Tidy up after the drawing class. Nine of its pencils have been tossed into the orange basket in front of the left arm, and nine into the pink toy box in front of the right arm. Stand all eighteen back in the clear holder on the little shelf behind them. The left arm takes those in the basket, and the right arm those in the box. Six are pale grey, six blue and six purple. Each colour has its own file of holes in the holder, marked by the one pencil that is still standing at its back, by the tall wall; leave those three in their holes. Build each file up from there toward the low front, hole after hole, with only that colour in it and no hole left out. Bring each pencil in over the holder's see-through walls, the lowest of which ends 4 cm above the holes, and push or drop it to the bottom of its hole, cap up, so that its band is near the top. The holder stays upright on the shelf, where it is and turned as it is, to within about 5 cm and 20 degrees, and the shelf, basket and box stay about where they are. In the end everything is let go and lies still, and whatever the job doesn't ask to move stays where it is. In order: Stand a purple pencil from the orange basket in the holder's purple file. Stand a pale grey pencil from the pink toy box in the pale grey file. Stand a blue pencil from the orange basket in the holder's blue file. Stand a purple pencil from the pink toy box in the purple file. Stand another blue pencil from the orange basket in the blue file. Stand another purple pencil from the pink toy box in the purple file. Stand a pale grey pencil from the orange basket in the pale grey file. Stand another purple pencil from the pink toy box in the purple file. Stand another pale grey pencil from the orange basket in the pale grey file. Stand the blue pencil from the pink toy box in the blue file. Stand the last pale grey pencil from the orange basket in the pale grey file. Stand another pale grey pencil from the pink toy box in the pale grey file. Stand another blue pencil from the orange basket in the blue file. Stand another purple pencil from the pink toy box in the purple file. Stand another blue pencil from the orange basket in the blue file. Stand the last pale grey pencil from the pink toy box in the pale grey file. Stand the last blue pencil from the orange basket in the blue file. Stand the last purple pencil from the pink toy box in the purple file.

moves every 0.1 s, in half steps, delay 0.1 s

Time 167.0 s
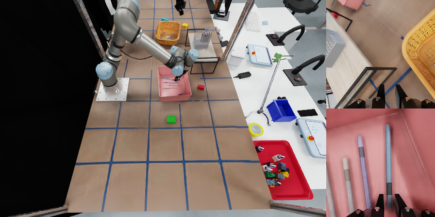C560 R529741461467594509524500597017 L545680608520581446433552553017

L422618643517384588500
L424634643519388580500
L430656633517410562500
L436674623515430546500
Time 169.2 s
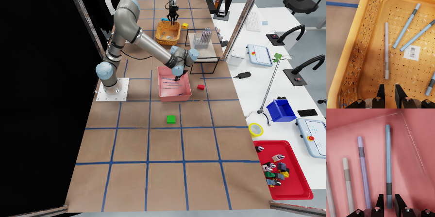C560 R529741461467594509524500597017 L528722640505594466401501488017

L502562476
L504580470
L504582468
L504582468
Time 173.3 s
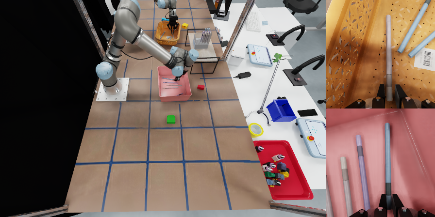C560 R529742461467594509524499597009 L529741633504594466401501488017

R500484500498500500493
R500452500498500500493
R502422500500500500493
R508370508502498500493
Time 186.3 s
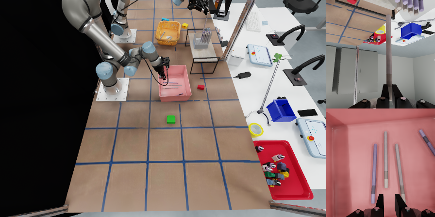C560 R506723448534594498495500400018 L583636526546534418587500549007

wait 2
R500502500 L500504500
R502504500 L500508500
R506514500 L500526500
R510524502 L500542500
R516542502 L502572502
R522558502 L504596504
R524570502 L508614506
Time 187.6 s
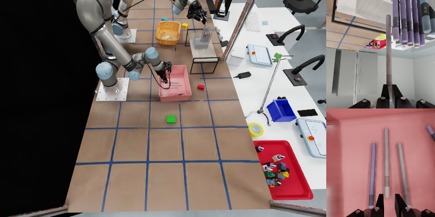C560 R510734448533594498495500400018 L584655526546534418587500549007

R514532500 L502554506
R508518500 L502532504
R506510500 L500518504
R504504502 L500510502
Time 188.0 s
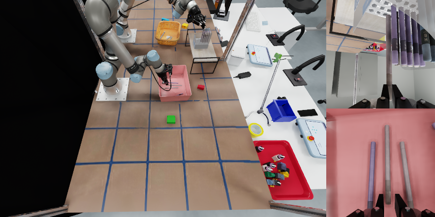C560 R512739448533594498495500400018 L585662527546534418587500549007

L500504502
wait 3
R502500500 L502502502
R502502500 L502504502
L502504502
R502506500 L502504502
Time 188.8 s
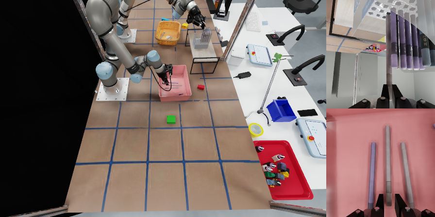C560 R512739448534594498495500400018 L585663527546534418587500549007

R502506500 L500506502
R502506500 L500506500
R502508500 L500506500
R502508500 L500508500
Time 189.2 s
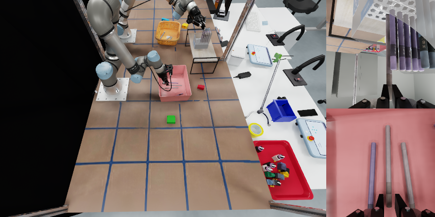C560 R512740448534594498495500400018 L585664527546534418587500549007

R502508500 L500508498
R500506500 L500506498
R500506500 L500506498
R502506500 L500506498
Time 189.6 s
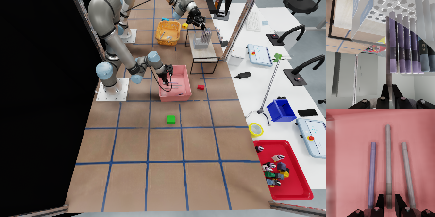C560 R513741448534594498495500400018 L585665527546534418587500549007

R502506500 L498506498
R500504500 L498504498
hold
hold
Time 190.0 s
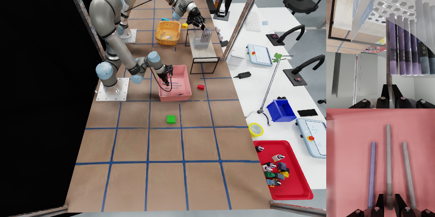C560 R513741448534594498495500400018 L585666527546534418587500549007

hold
hold
R500500500500500500482 L500500500500500500514
R500500500500500500482 L500500500500500500510
R500500500500500500482 L500500500500500500510
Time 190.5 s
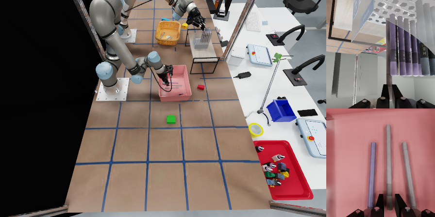C560 R513741448534594498495500400018 L585666527546534418587500549007

R500502500 L500500500500500500510
R500496500500500500490 L498496504
R500490500500500500493 L496494508
R500460500500500500493 L480480532
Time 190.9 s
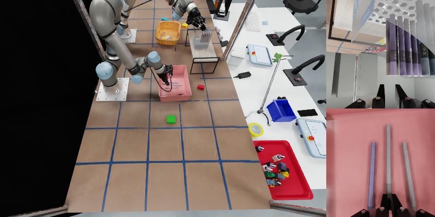C560 R513741448534594498495500400007 L585666527546534418587500549017

R500430500500500500493 L467464556
R506380506502502498493 L441456601500500504500
R512340512 L420452637498498510500
R526310530516514496493 L398462667496492532500
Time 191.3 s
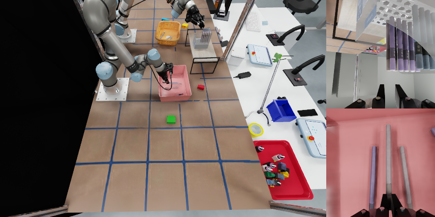C560 R513736448533594498495500400007 L582664532546534418587501549017

R537290543526526494493 L385474688495486550500
R549288559548546493493 L377490692493478578500
R557292571564562493493 L375504692491470598500
R563304579580574497493 L375518686492460612500
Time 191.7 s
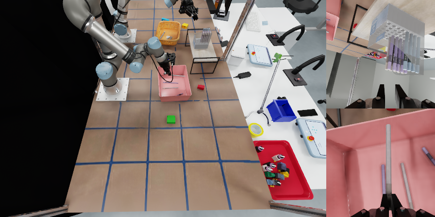C560 R517711452536593504485510402007 L569660555542542420583518553017

R569314583592584501493 L374528680494452622500
R575326589600586507493 L376538676496442626500
R579332593606588513493 L376546674500436628500
R583340599608586521493 L378552672506430624500
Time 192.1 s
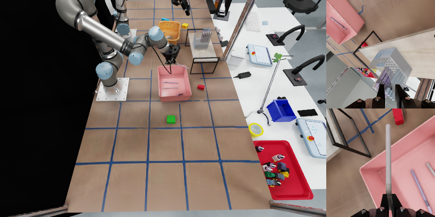C560 R526689463541588525455543422007 L555663577532559426552554566017

R587344603610582528493 L380556670510424622500
R591352607613578536493 L382564668516418618500
R596356611613574542493 L384570666520414614500
R600364615613568550493 L388578664526410610500
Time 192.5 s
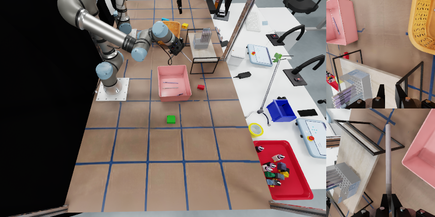C560 R536671475546575547429563468007 L541671597518575436498565576017

R602368619613562554493 L390586662529406606500
R606376625613554560493 L394596659533402600500
R608382629613548564493 L396604657539400593500
R616390636605540565493 L396626653539406581500
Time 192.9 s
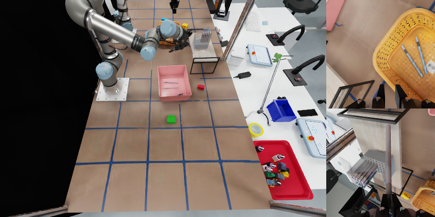C560 R549655489547558567415549518007 L528681617504587450443543570017

R622396646597532563493 L398642651541412571500
R630410654575522551493 L408662639533432554500
R634422660557514539493 L416678625527448540500
R622444646536508526493 L435672595516468524500
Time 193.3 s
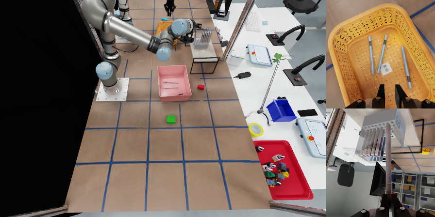C560 R564642506546540579412514545007 L516698635491593464413511548017

R610462632522504516493 L453660567510480514500
R581478599512502508493 L471622540504490508500
R557488569506500504493 L482586522502494504500
R535494542 L490552512
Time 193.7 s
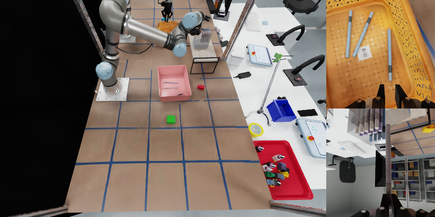C560 R576637521545534582412501548007 L510715644488594468408501539017

R518498524 L496528508
R510498512 L498514504
R504498506 L498506504
R502498502 L500504502
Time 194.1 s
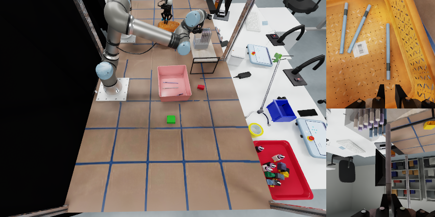C560 R580637525545534583412500548007 L509722645487594468407500538017

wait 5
R500504500 L500502500
R500508500 L498504498
R500524502 L498514494
R500542502 L496524492
R502572502 L494542486
